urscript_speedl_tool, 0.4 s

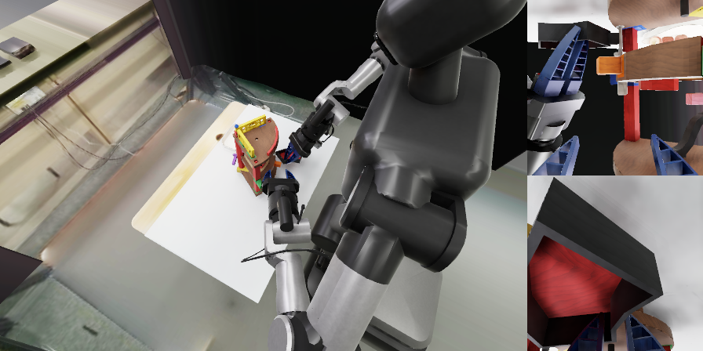R 96 857 589, -47 86 -20, 38 0 -92, 15. L 51 740 458, -3 39 92, -100 -1 -3, 54. Camera 910, 0 86 51, 100 0 0

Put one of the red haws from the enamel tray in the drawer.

speedl(in_tool([-0.003, -0.004, -0.107, 0.01, 0.04, -0.03]), a=5) # right
rq_move(163) # right
speedl(in_tool([0.000, 0.000, 0.000, 0.00, 0.00, 0.00]), a=5) # left
rq_move(118) # left
